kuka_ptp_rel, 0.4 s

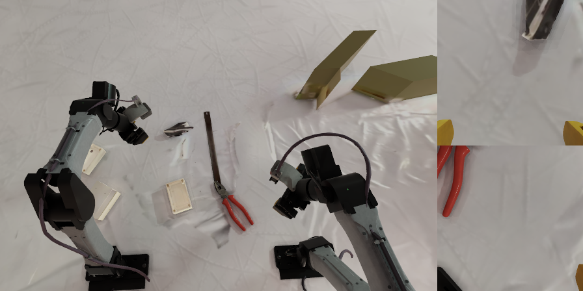R joints 11 61 62 -76 -12 -38, 186 -236 182, 20 26 -94, 79 -62 0, 93. L joints -2 118 102 -60 17 49, 454 245 117, 24 -29 -93, -80 -60 -2, 72. Camera 42 -28 886, 39 -2 -92, -6 -100 0

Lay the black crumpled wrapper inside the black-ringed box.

R: GRIP(93.8)
L: PTP_REL {A1 -3.16, A2 1.95, A3 0.59, A4 3.81, A5 3.11, A6 -0.02}
L: GRIP(71.6)
